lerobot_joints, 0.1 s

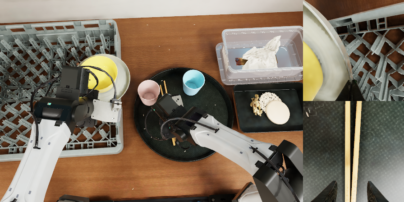R joints 41 93 54 -36 10 31, 263 -54 55, 31 5 -95, 15 -99 -1, 32. L joints -11 77 64 -53 0 90, 304 192 170, 40 -8 -91, -90 18 -40, 2. Camera 28 28 885, 37 -1 -93, -5 -100 0
{"right_j1.pos": 41.2, "right_j2.pos": 93.4, "right_j3.pos": 54.3, "right_j4.pos": -36.1, "right_j5.pos": 9.6, "right_j6.pos": 31.4, "right_grip.pos": 35, "left_j1.pos": -10.7, "left_j2.pos": 76.6, "left_j3.pos": 63.6, "left_j4.pos": -53.4, "left_j5.pos": -0.5, "left_j6.pos": 90.3, "left_grip.pos": 3}

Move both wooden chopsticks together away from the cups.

{"right_j1.pos": 41.9, "right_j2.pos": 93.4, "right_j3.pos": 53.9, "right_j4.pos": -35.6, "right_j5.pos": 10.9, "right_j6.pos": 32.8, "right_grip.pos": 36, "left_j1.pos": -10.7, "left_j2.pos": 76.6, "left_j3.pos": 63.6, "left_j4.pos": -53.4, "left_j5.pos": -0.5, "left_j6.pos": 90.3, "left_grip.pos": 0}
